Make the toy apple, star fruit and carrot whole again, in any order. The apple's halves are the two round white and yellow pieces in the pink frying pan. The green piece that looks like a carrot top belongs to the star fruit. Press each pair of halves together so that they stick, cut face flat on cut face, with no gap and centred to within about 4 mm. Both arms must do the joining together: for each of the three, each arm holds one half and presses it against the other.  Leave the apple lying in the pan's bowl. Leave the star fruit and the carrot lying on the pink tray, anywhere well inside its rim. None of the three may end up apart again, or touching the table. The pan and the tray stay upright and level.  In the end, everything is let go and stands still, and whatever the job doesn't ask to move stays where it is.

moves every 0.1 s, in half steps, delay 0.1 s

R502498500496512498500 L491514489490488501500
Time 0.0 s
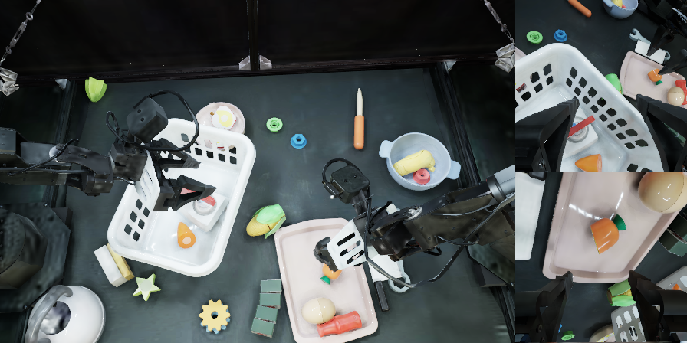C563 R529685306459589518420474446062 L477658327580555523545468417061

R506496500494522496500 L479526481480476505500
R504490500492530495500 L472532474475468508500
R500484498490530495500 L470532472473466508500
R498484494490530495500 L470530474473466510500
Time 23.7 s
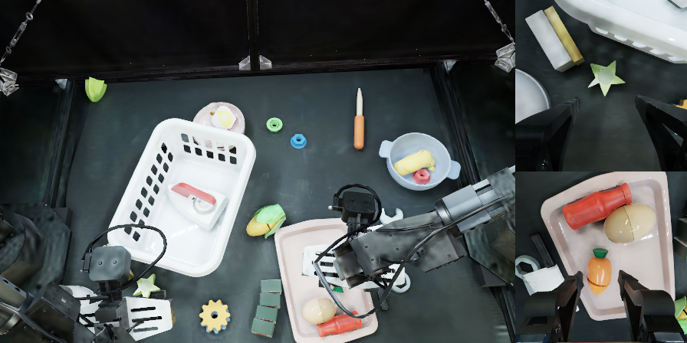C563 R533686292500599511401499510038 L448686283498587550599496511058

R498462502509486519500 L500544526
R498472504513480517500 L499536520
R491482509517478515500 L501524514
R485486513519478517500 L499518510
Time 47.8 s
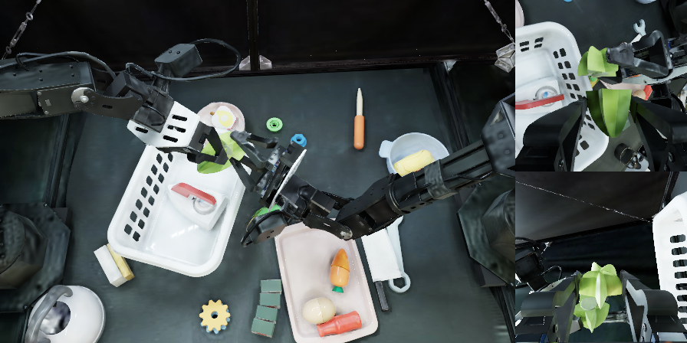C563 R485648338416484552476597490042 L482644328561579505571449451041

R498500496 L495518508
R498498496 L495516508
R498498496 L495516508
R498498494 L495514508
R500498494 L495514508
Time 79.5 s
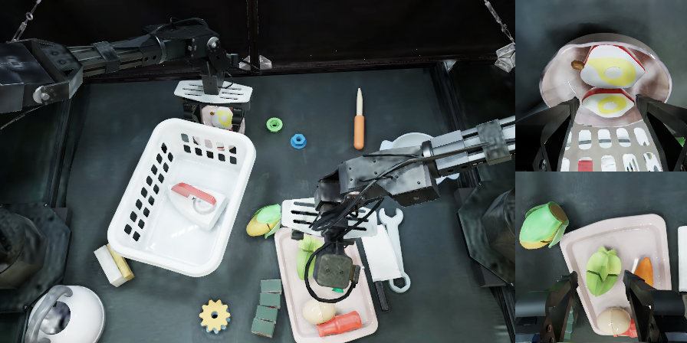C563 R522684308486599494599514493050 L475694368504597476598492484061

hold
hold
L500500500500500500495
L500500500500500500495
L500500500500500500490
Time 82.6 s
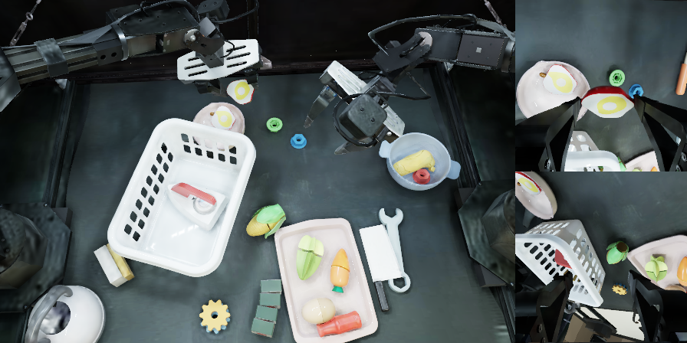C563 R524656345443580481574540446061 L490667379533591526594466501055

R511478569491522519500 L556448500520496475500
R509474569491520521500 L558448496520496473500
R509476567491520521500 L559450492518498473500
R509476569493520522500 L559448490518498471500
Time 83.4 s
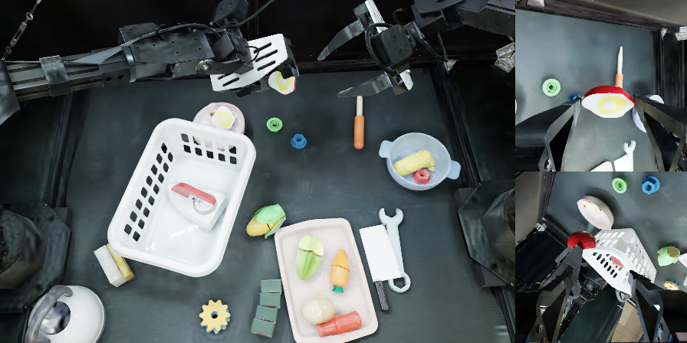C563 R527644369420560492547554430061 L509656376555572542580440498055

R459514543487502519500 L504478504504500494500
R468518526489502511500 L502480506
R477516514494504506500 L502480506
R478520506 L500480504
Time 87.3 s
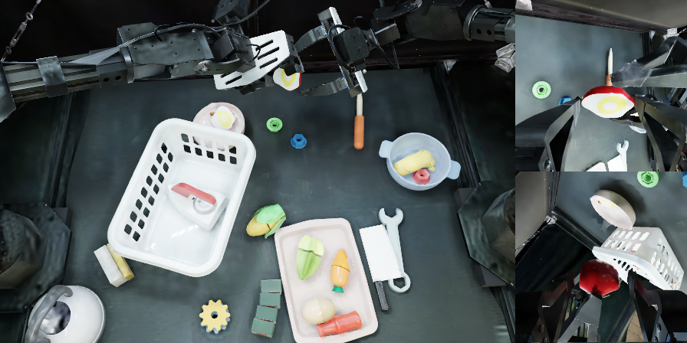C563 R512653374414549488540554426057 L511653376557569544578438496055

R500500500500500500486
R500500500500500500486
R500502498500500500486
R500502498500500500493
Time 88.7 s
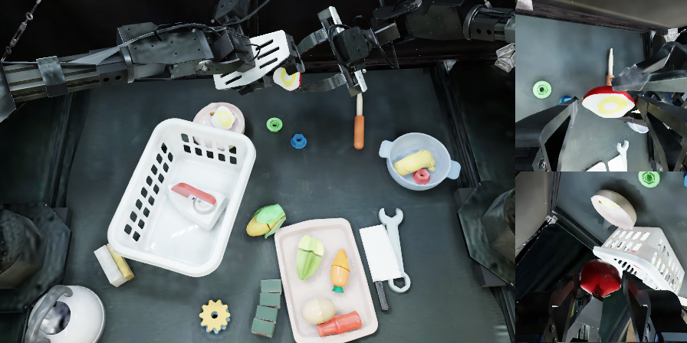C563 R511653374414549489540554426046 L511653376557569544578438496061

hold
L498496496
L492492495
L489484489
L481482485
L474474476
L468470472
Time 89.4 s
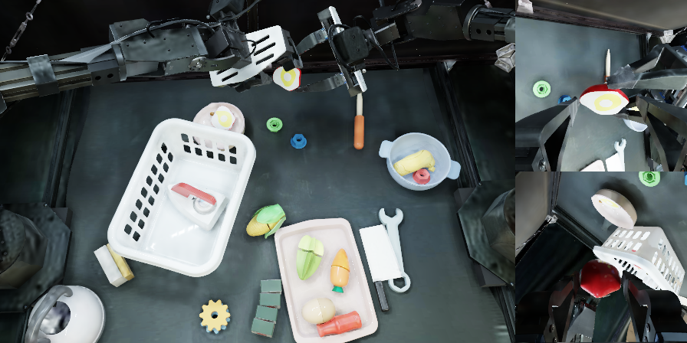C563 R511653374413549488540554426046 L509649375558568544578437496061

L451504479499506516500
L436534492500510528500
L444546496500508528500
L435548506498508528500
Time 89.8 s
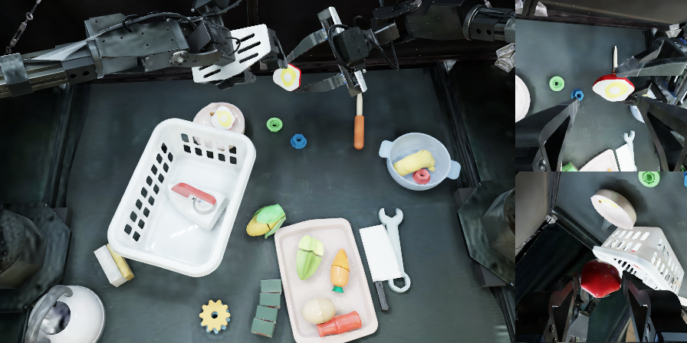C563 R511653374414549488541554426046 L501647373554572543582443492061

L429554507498510532500
L437548506498510528500
L435554506494510528500
L432556503494512530500
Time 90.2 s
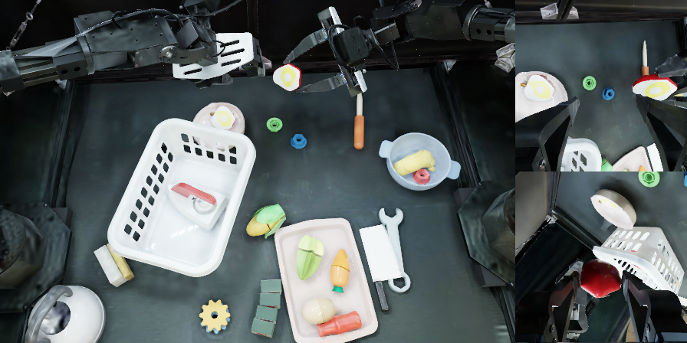C563 R511653374414549488541554426046 L491653375545579541589457486061

L438550502494510528500
L442558502490510527500
L446572498488514531500
L456566497488512525500
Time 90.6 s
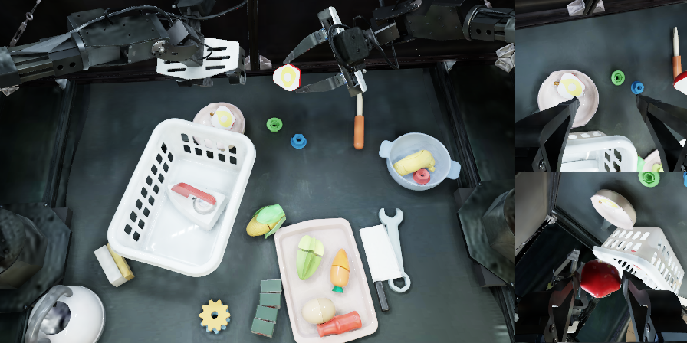C563 R511653374414549488541554426046 L482659377536586537593470480061

L468584494486510527500
L478594493484512527500
L481596491484512527500
L488578495487510521500
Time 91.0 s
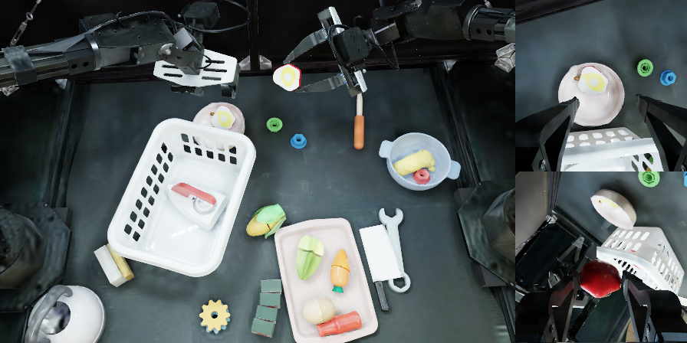C563 R511653374414549488541554426046 L477670377525592529595482475061

L496564496489508517500
L498556496489508513500
L498548496491506511500
L498542496491504509500
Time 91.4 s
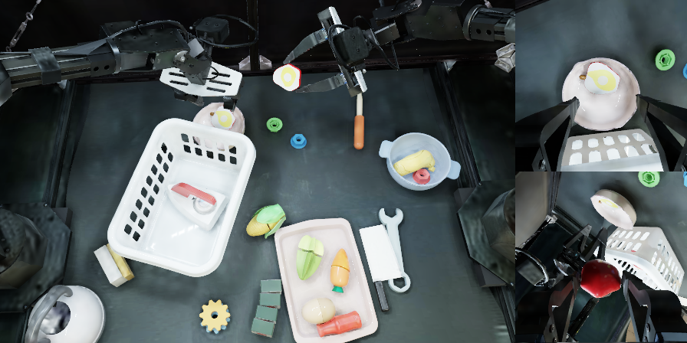C563 R511653374414549488540554426046 L476678376519595523595488471061

L498538496493504508500
L498534496493504508500
L498534496493502508500
L498532496493502508500
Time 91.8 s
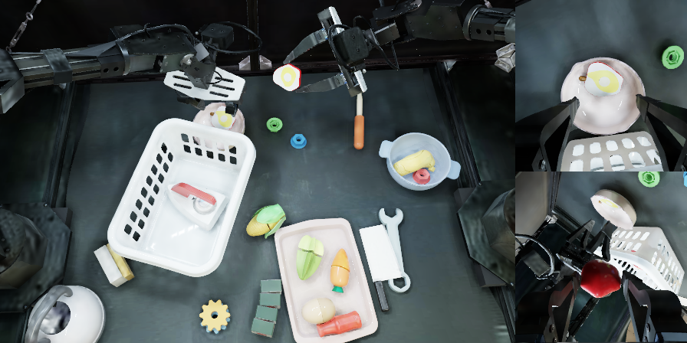C563 R511653374414549488540554426046 L476682376517596521595491469061

L498532496493502508500
L496526496496502506500
L498520496
L498516496
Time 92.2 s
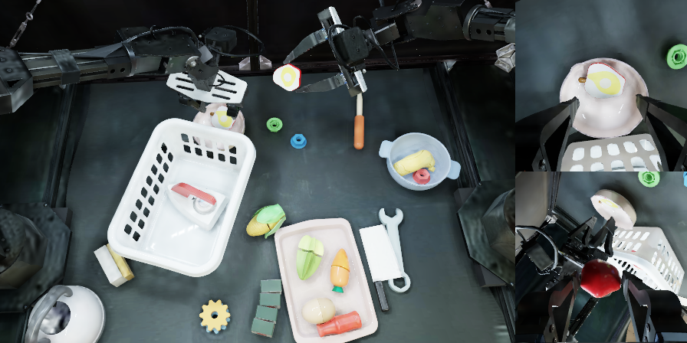C563 R511653374414549488540554426046 L476684376515597520594492468061

L498516496
L496516496
L498516496
L498512496
L498508496
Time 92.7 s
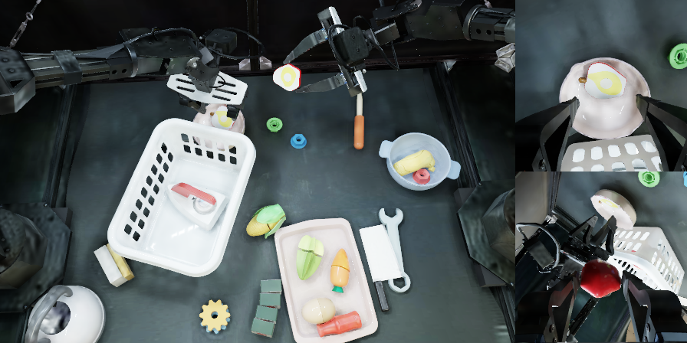C563 R511653374414549488540554426046 L476686376514597519594493468061

L500504498
L500502498
hold
hold
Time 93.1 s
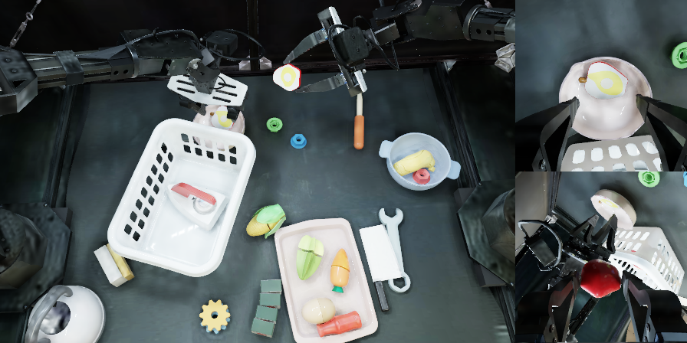C563 R511653374414549488540554426046 L476686376514597518594493468061

hold
L500510500501504492500
L500516500501506486500
L494518500499504488500
L492514501
L492512499
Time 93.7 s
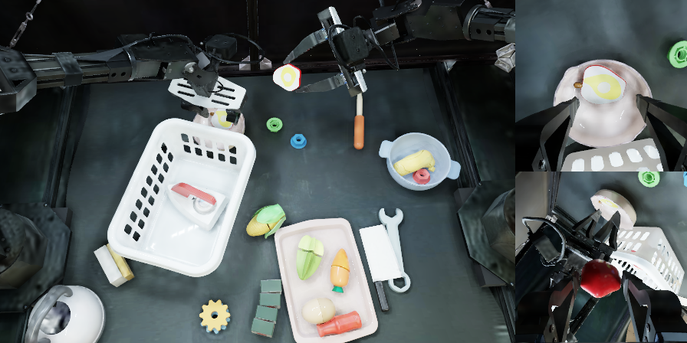C563 R511653374414549488540554426046 L477689376520596518593487465061

L494514498
L492512497
L492518495
L490522495
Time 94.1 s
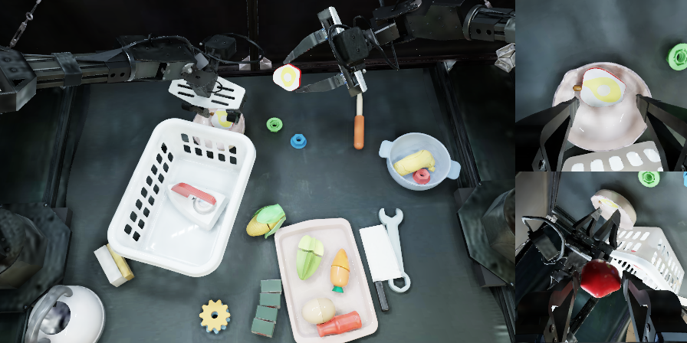C563 R511653374414549488540554426046 L477690377521596518593486465061

L490518495
L490514495
L490512495
L490510495
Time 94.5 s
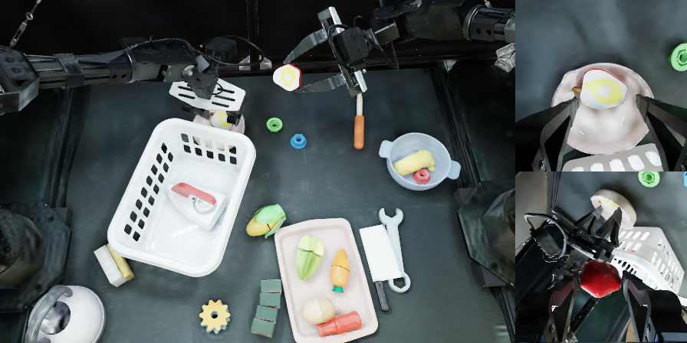C563 R511653374414549488540554426046 L477691377522596518592486465061

L490510495
L490510495
L492508497
L496504500
L498500500
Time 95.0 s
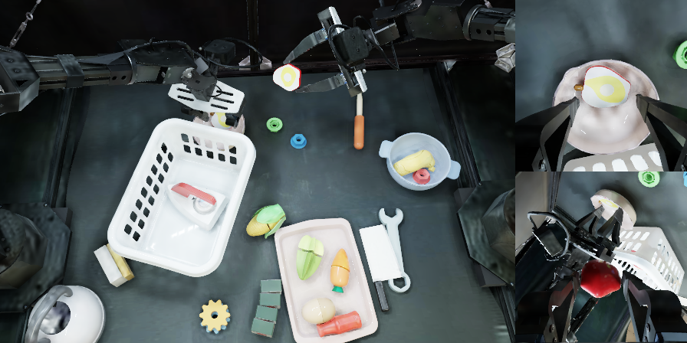C563 R511653374414549488540554426046 L477692376521596518593487465061

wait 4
L500500500
L496500500
L498500502
L498502502
L500506500
L502510500
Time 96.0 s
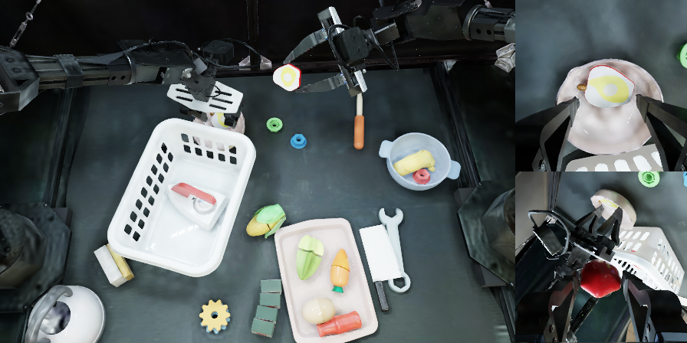C563 R511653374414549488540554426046 L476693376520596518593487465061

L502514500
L504516500
L502512498
L502506498
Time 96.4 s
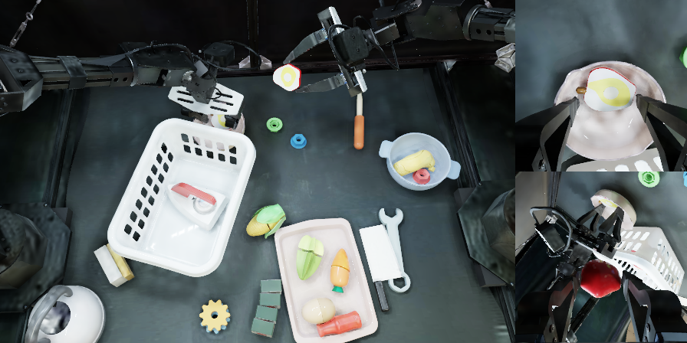C563 R511653374414549488540554426046 L476695376521596518593487465061

L502504498
L500504496
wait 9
L500500500500500500495
L502500500500500500495
L500500500500500500490
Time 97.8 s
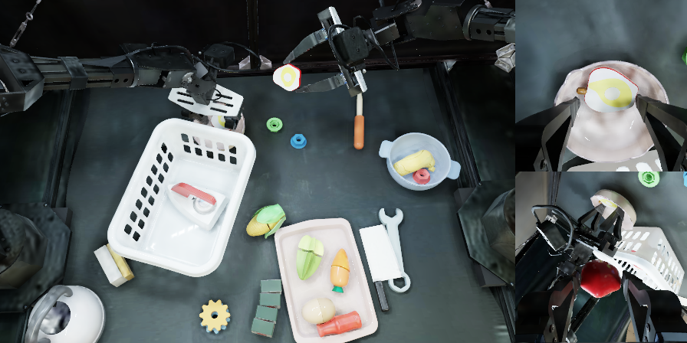C563 R511653374414549488540554426046 L476695376521596518593487465058

L500500500500500500490
L500498500500500500490
L500498500500500500490
L502498502502500500495
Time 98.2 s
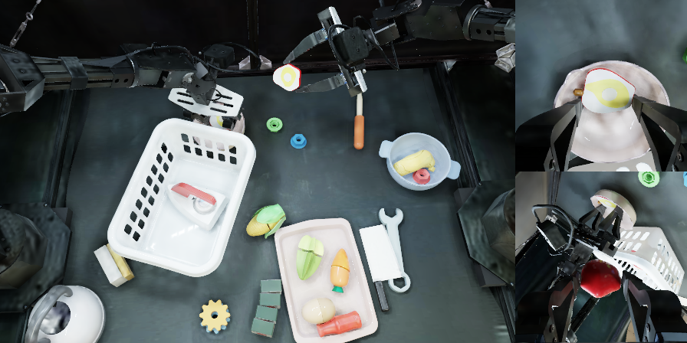C563 R511653374414549488540554426046 L476695376521596518593487465050

L502498502502500500495
L502498500500500500495
L502500498500500500505
hold
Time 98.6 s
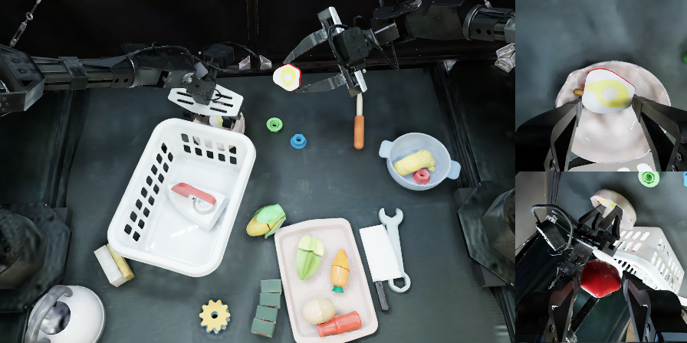C563 R511653374414549488540554426046 L476695376520596518593487466050

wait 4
R498496500486508497490 L500488500
R494494500470516494490 L498478500
R490490499464520494490 L496450504504498496500
R488484501464520494490 L495422510509496489500
R486484501468518494490 L469422512507488492500
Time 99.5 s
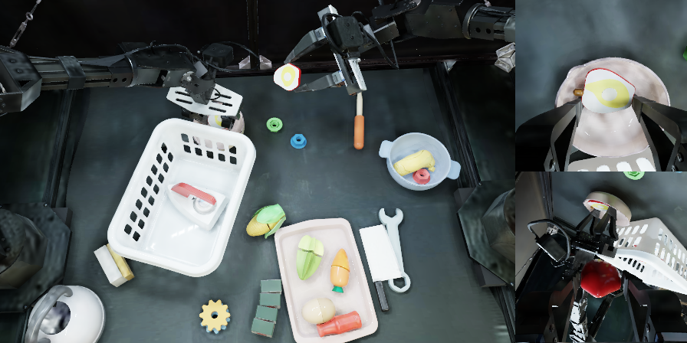C563 R511653374414550488533537413046 L475692376520596518593487466050

R486484501470516494490 L439440512500482498500
R488486501480512497490 L433462513496482502500
R488486499480512497490 L423474515494478502500
R488486501478512497490 L415486510490476505500
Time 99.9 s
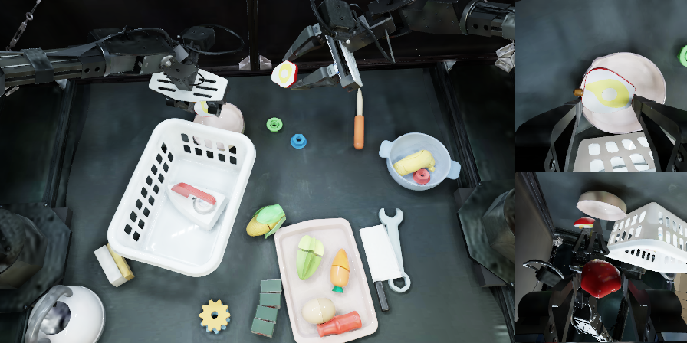C563 R510652375415552488524518405046 L468684377520596520595486473050

R490486501480512497490 L417490506490478505500
R490486501478512497490 L415496506485476507500
R488484501476516496490 L414500502483474507500
R488486499480514497490 L424502501485476507500
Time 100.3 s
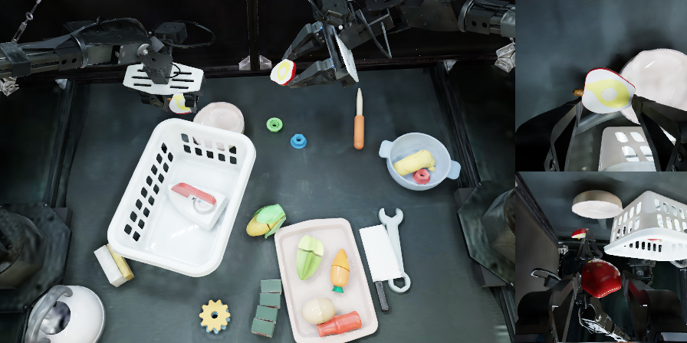C563 R509651375416553488515501401046 L455683378513598515598489486050

R486486499480514497490 L428510499485478507500
R488484501478514497490 L432518497483480509500
R488484501482512497490 L440516498485482507500
R490486501484510497490 L456524497487486507500
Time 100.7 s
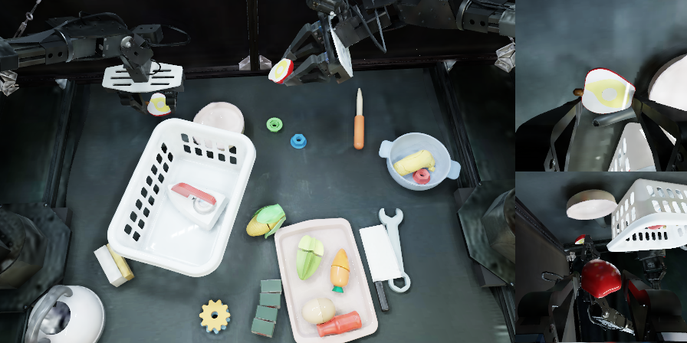C563 R508650375416554489504485401046 L444685378507599508600493499050

R490486501486510497490 L470532496487490507500
R490486501486510497490 L478538495487494507500
R490486501490508499490 L480532497490494505500
R490488501494504500490 L484526499492494503500
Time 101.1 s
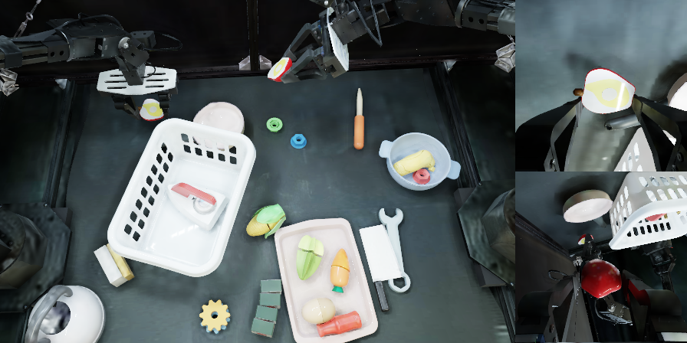C563 R507649375417555489495473404046 L440690377504600502600496503050

R490486501490508499490 L488522501496496502500
R490486501484512497490 L492520501
R490484501482514497490 L490520501
R488482501478516497490 L490520499
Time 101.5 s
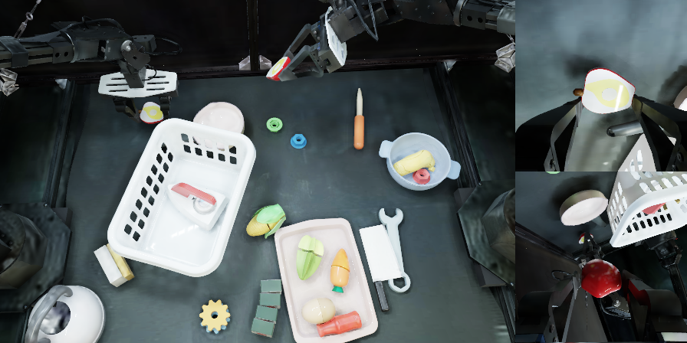C563 R507648375418556489488463408046 L439692377503600501600497504050

R486482503472520496490 L490520497
R488486503482512497490 L488514499
R492488501 L488510499
R494490502 L490506499
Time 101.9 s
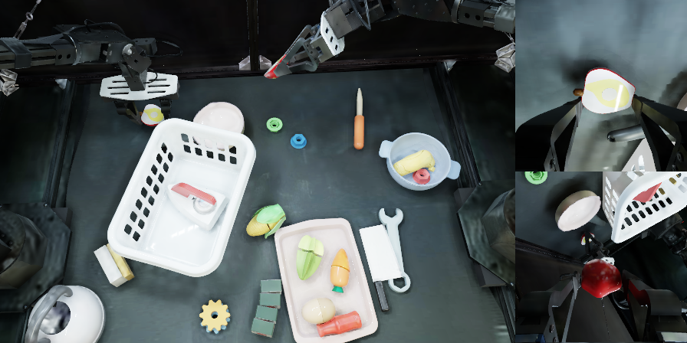C563 R506647375418557489476450417046 L439694377503600501600497504050

R494490500506498502490 L490506499
R494490500 L488506499
R494490500 L490506497
R496490500 L494504498
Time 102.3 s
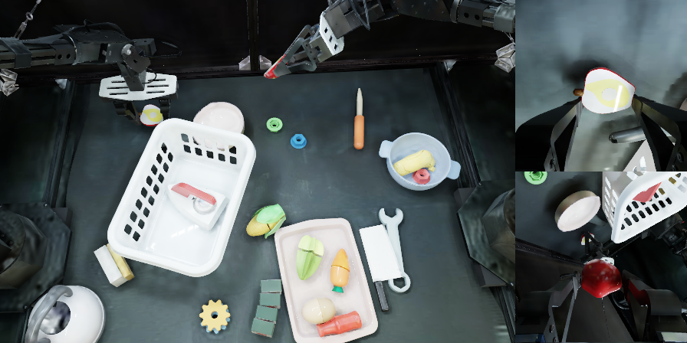C563 R505647375418557489476450417046 L438695377503600501600497505050

R496490502
R498492500
R500494502
R500494500
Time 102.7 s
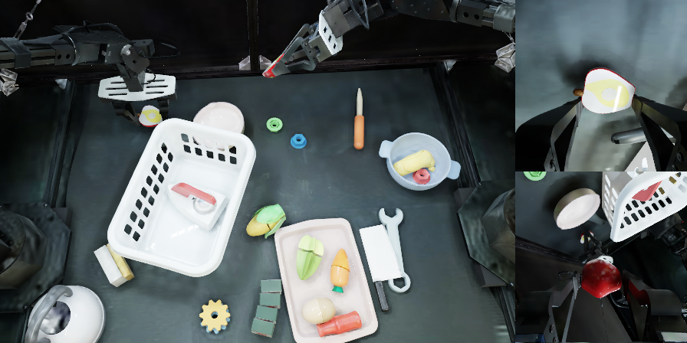C563 R505646375418557489477451416046 L438695377502600500600498506050

hold
R500496502
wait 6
R496496500486510497490 L502498500500500500514
R494494500472520494490 L500498500498500500512
R492492499466524494490 L500498500498500500508
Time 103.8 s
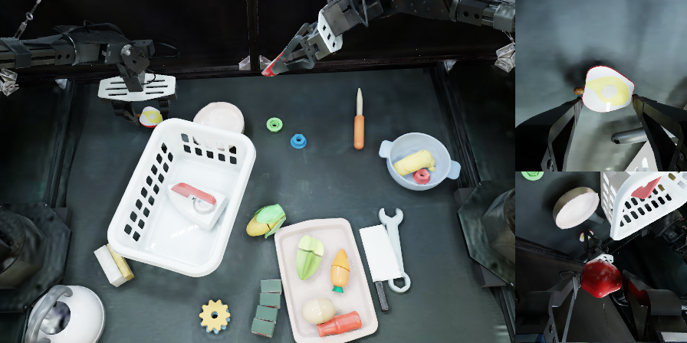C563 R504646375418556489474447419046 L438695377502600500600498506056

R490492501464526494490
R490496503464526492490 L504498504
R490496503464526492490 L504498504
R488500501464526492490 L504482504502502498500
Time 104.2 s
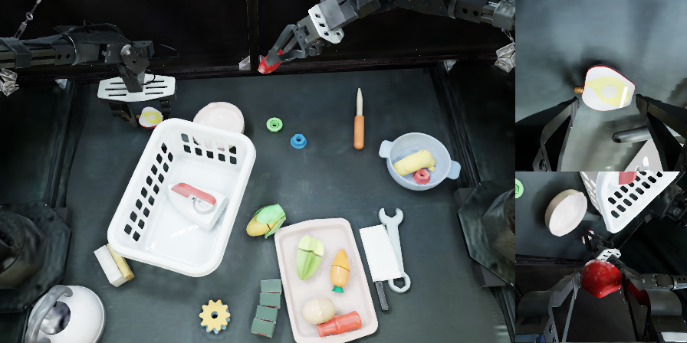C563 R503643375418557490460432438046 L437695377502600499600498506061

R488504503464526492490 L502466502500504498500
R486508503464526492490 L502462504501518490500
R486508503465526490490 L503464508503530484500
R484510503465526490490 L503470510505536478500
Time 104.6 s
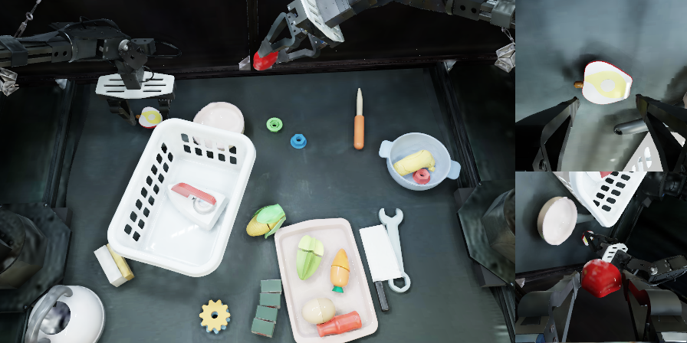C563 R501641375419558491449423463046 L437693376504600497600496498061

R484510505465526490490 L501478508505536478500
R482512505464526492490 L500484504505536478500
R482512505464528492490 L498486502505536480500
R482512505464528492490 L498488500507536480500
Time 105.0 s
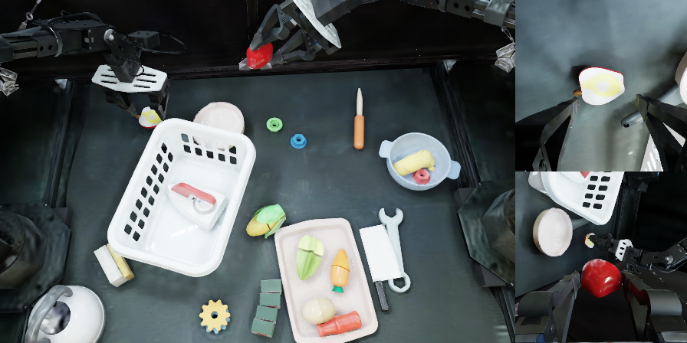C563 R498639376420559492441420490046 L438690378516599497595484473061

R482512505464526492490 L500488500509534481500
R480512507464528492490 L500488500511534481500
R478512506467528490490 L500490500511534481500
R478512506466528492490 L498492500513534481500
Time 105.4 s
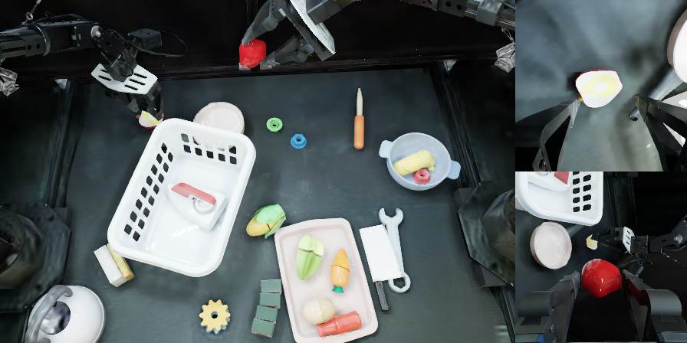C563 R494639376421560493439423520046 L437689379526597497583476450061

R476512506466526492490 L498492500515534481500
R475516508466528492490 L500494500515534481500
R473514508466528492490 L498494500515534483500
R472514506466528492490 L498496500517534483500
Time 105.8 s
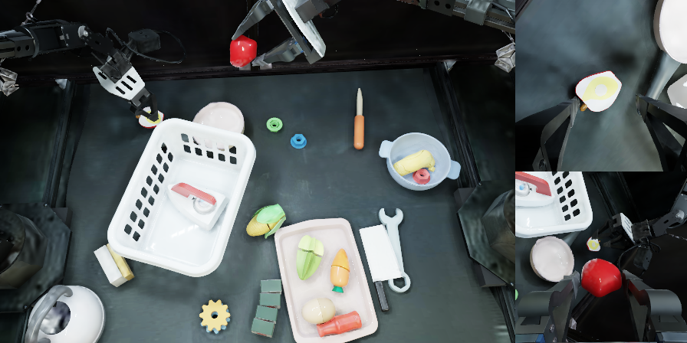C563 R490638377422562494443432546046 L437689380536593498566473429061

R470514506466528494490 L500498498519532483500
R470514506466528494490 L500500500519532483500
R469516508466530494490 L500502498519532485500
R469514508466530494490 L498502500521532485500
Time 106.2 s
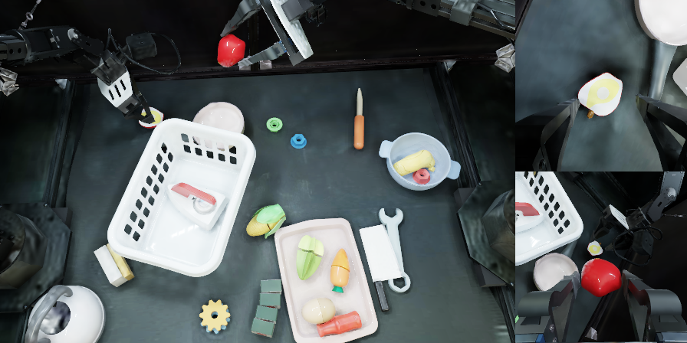C563 R485637377422562494452446569046 L437689380544590500545478413061

R469514508468528494490 L498504498521532485500
R471514508470526494490 L498504498521528487500
R475514508474524494490 L500504498517522489500
R480514507478520495490 L500506496513518491500
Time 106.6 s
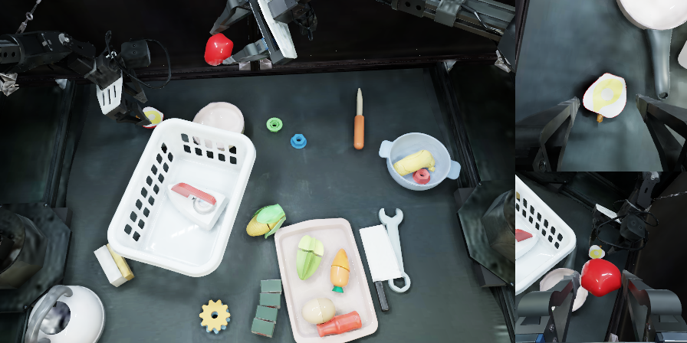C563 R480637378422563495465463586046 L437690381551586502524488404061

R488516505486512497490 L500504494506510494500
R490516505488510497490 L498504494506508496500
R488516505486512497490 L498506494508510497500
R484514505484516497490 L498506494510514495500
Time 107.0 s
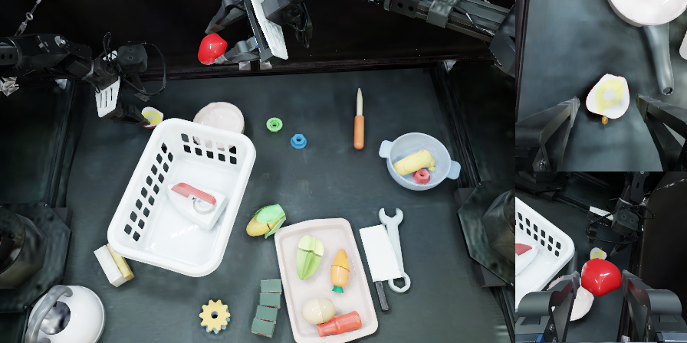C563 R478637378422563496472472592046 L437690381554584503514495401061

R484514503484516497490 L498506494510514495500
R490516505488510495490 L498506494506506494500
R494516504494504496490 L501506492
R500514506 L501504492
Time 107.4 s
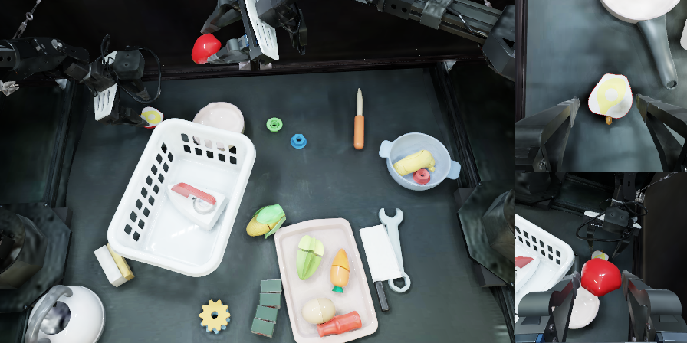C563 R475637378422563497479479596046 L437690382556582505506502400061

R500516506 L499504492
R500516506 L499504492
R500518506 L499504492
R502512504 L501502492
